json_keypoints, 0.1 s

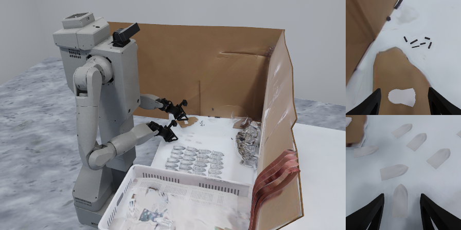R 348 144 13, 51 59 -63, 70 -70 -9, 45. L 363 327 63, 63 46 -63, 54 -84 -9, 56. Camera 887 -1392 1306, -28 78 -56, 94 34 0
{"right": {"points": [286.9, 73.5, 89.1, 324.6, 166.9, 16.2, 370.5, 121.0, 10.3]}, "left": {"points": [288.2, 271.1, 138.3, 383.6, 294.6, 59.7, 342.9, 358.5, 66.2]}}

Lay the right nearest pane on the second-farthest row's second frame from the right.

{"right": {"points": [286.6, 73.2, 83.2, 324.0, 165.9, 9.5, 369.3, 120.7, 3.6]}, "left": {"points": [286.8, 271.5, 133.3, 381.9, 295.1, 54.2, 340.5, 359.5, 60.8]}}
